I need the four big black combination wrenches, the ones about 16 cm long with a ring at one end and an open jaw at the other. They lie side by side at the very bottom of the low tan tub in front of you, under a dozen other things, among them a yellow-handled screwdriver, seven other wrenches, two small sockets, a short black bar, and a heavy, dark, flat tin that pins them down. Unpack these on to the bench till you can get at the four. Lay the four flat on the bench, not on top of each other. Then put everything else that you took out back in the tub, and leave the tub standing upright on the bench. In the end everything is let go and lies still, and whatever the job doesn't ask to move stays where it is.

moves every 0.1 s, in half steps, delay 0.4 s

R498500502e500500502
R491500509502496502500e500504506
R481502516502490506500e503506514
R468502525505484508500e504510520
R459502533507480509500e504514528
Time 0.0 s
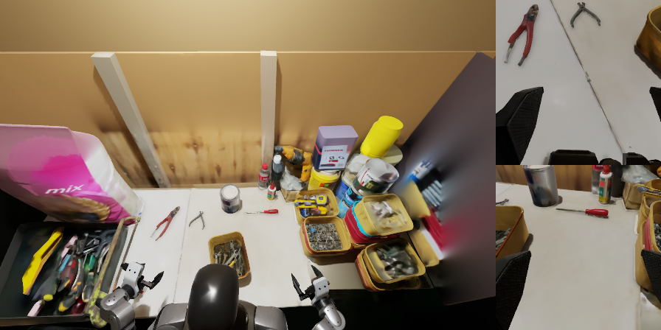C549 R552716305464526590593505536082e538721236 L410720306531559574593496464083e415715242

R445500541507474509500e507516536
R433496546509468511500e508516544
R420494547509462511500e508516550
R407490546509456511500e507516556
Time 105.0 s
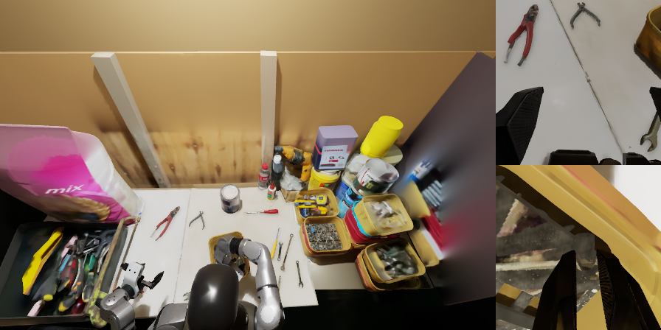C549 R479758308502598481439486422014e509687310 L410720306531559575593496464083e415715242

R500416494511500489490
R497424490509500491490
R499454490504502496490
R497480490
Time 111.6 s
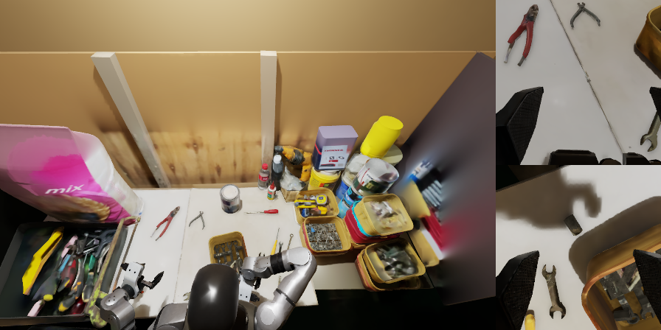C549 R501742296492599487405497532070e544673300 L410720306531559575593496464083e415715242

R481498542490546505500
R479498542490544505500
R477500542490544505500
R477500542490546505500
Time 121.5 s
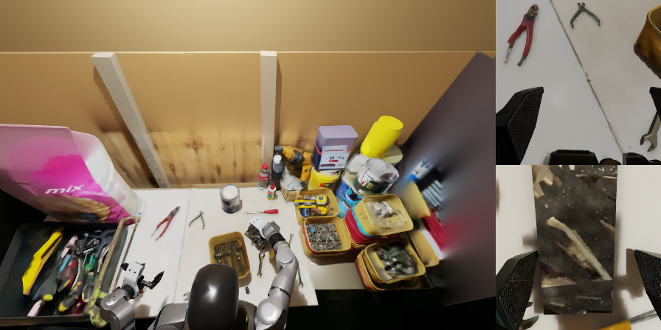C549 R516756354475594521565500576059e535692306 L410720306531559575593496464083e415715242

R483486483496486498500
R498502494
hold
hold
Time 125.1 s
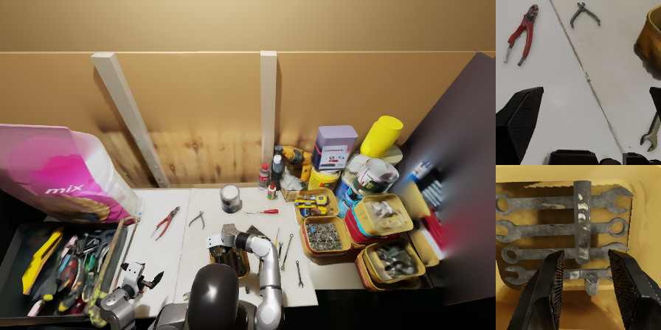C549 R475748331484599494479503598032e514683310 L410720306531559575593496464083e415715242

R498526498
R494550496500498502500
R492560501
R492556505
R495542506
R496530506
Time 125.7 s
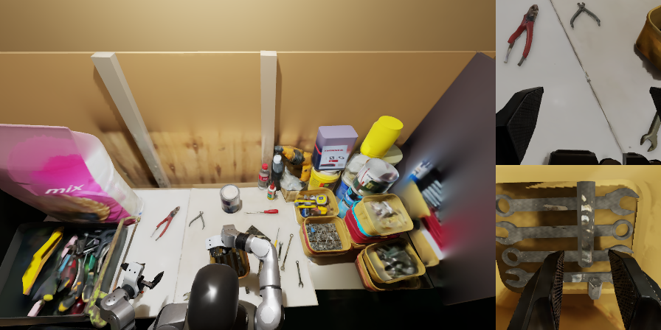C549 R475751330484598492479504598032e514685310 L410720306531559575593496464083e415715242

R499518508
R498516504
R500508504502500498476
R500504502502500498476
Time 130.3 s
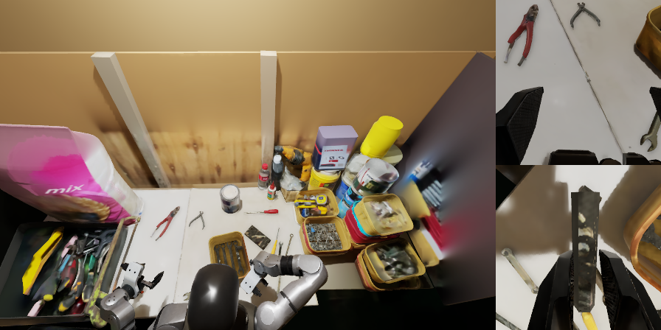C549 R512746299490599487422500563017e551673294 L410720306531559575593496464083e415715242

R507552491
R505540486
R505524488
R505512488
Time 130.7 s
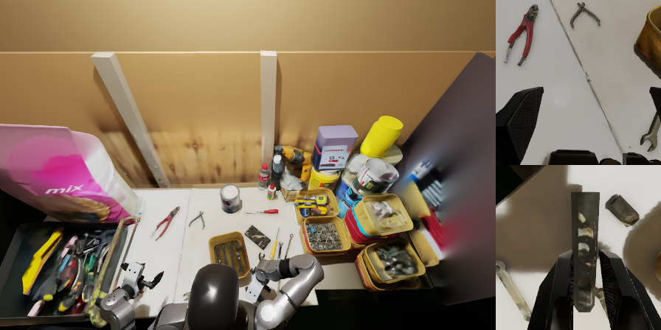C549 R514759296492599486416501554017e550680296 L410720306531559575593496464083e415715242

R505510484
R504508480494498498514
R504506480494498498511
R504506480494498498508
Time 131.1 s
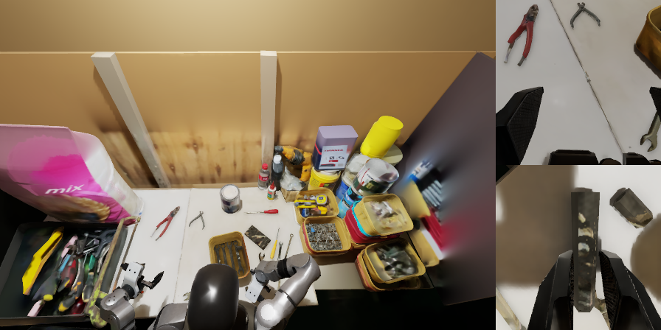C549 R514763297492599486415500553017e549683298 L410720306531559575593496464083e415715242

R504506480
R503504484
R501502490
R502476494
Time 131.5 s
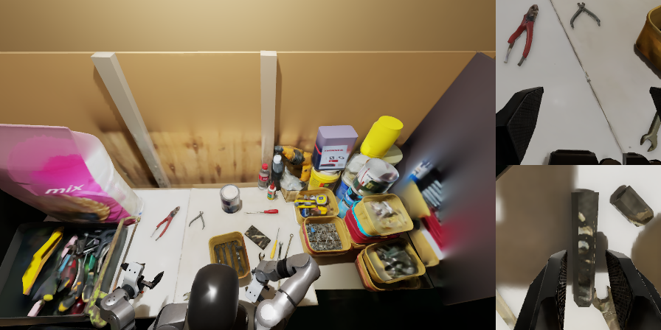C549 R514764297492599486416501554027e549683298 L410720306531559575593496464083e415715242

R502452496
R496422498502488500500
R488408499504474500500
R473414510504468502500
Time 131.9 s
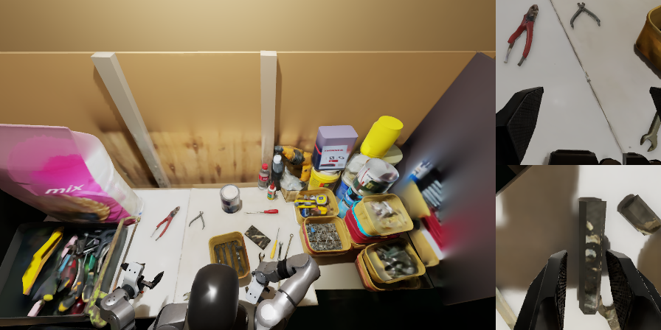C549 R515763295492599485415502553027e549682297 L410720306531559575593496464083e415715242

R461428517504468500500
R471458512500480500500
R485480509500492500500
R496494504
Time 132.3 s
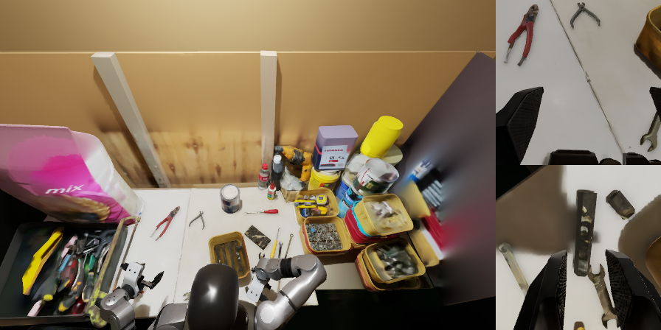C549 R514749297495599488409501542027e550674295 L410720306531559575593496464083e415715242

R496496506
R496496506
R496496506
R498498506
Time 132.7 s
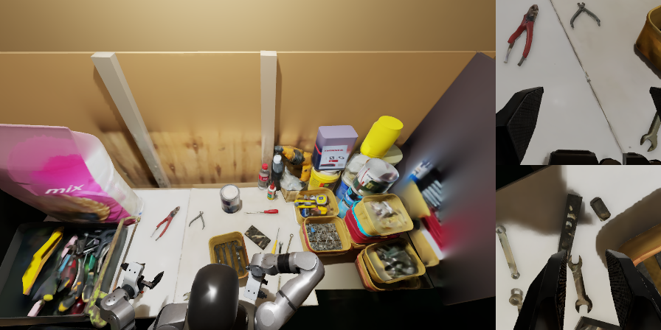C549 R510744298497599487406501533027e549671295 L410720306531559575593496464083e415715242

hold
hold
hold
hold
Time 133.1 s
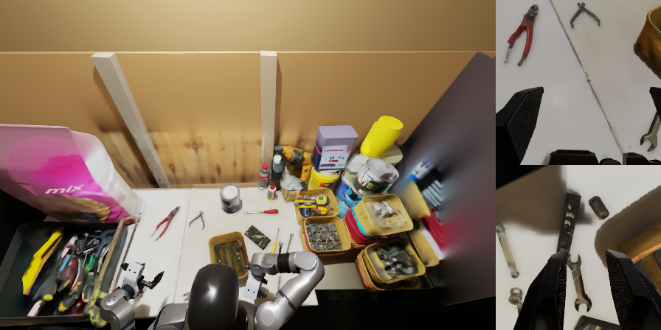C549 R510743298496599487406501533027e549671295 L410720306531559575593496464083e415715242

R483492513502492500500
R466484527504484500500
R447486542506476500500
R442490551508476499500
R436492555508474499500
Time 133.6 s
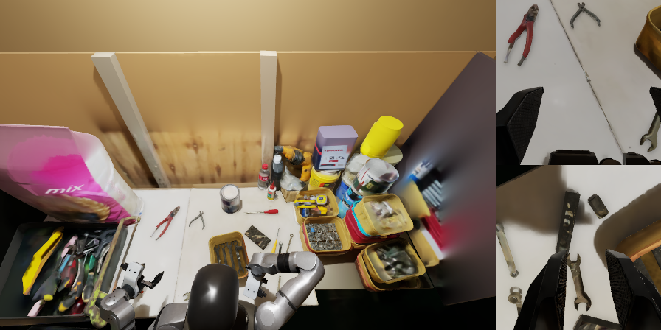C549 R510743299496599487406501533027e548670296 L410720306531559575593496464083e415715242

R459492541506484502500
R457494542506484502500
R450496548506480502500
R434498557508474501500
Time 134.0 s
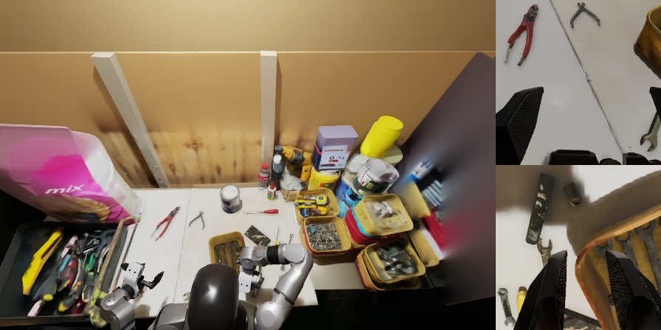C549 R501742305499599490402501518027e540670302 L410720306531559575593496464083e415715242

R458496546508484501500
R463500543508486501500
R463504541508484499500
R457508544506482500500
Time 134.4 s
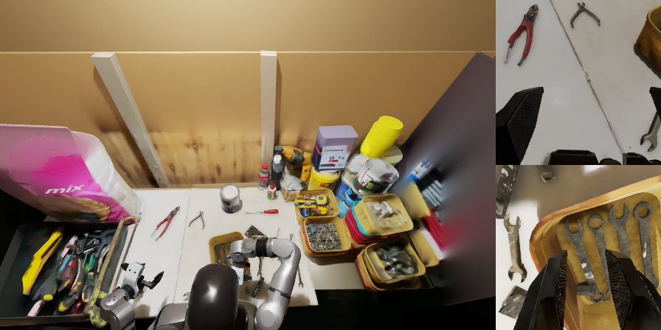C549 R490742313500600492400501502027e530672307 L410720306531559575593496464083e415715242

R465504543506486502500
R477502534506490502500
R484504525506492502500
R487510519504494502500
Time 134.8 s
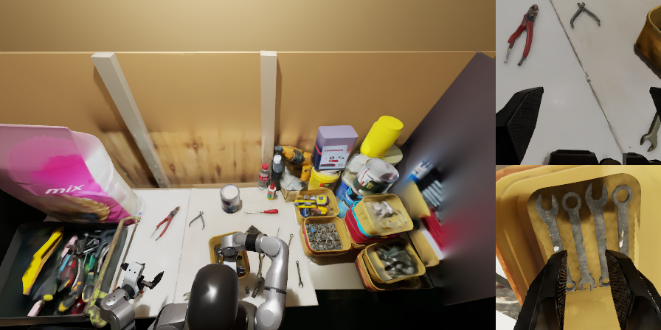C549 R484743318501600495400501492027e522674309 L410720306531559575593496464083e415715242

R487512517504494502500
R491508517504494500500
R493506515504496500500
R495508512504496500500
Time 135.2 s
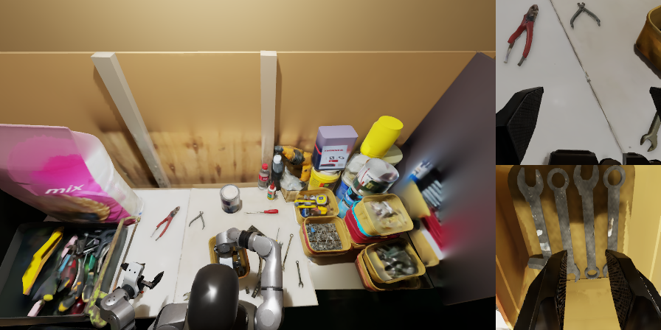C549 R479744323502600497401501485027e516678310 L410720306531559575593496464083e415715242

R495508512
R495508514504496500500
R497506512
R501504510
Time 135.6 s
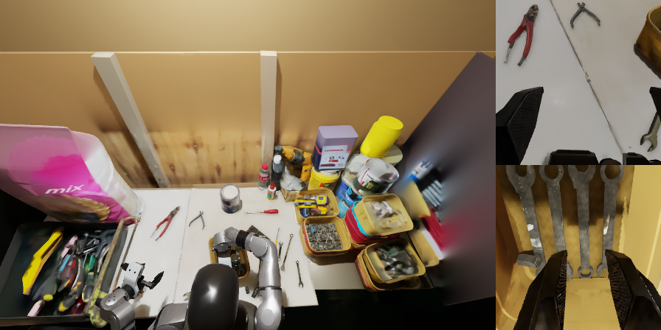C549 R477746324502600498402501481027e513680310 L410720306531559575593496464083e415715242

R503502508
R504500506
R502500506
R502500506
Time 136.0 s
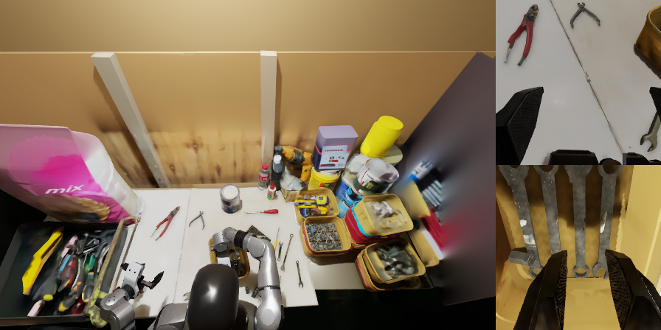C549 R476747325501600499402501479027e512681310 L410720306531559575593496464083e415715242

R502500504
hold
hold
hold
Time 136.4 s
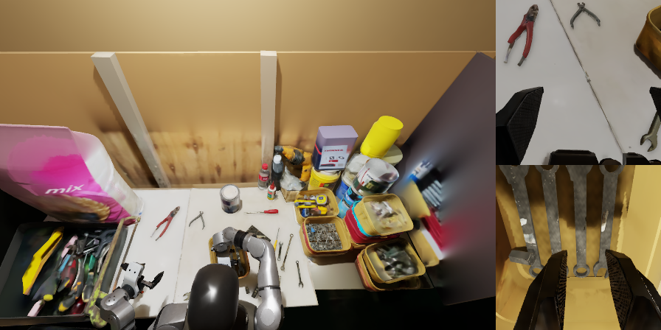C549 R477747325502600499402501479027e512681310 L410720306531559575593496464083e415715242

hold
R502528506
R503558512500496500500
R503550516
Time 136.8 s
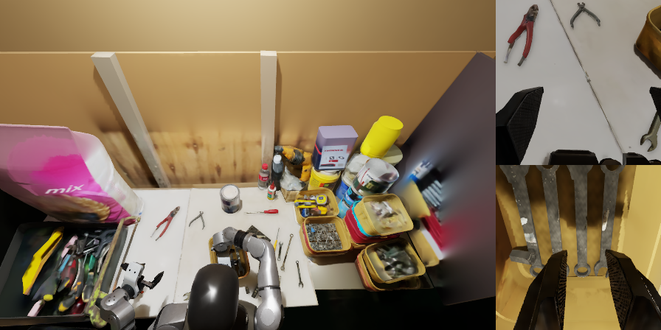C549 R477748325502600500402501479027e511682310 L410720306531559575593496464083e415715242

R503548514
R503554508
R502552504
R505536508
R505522508
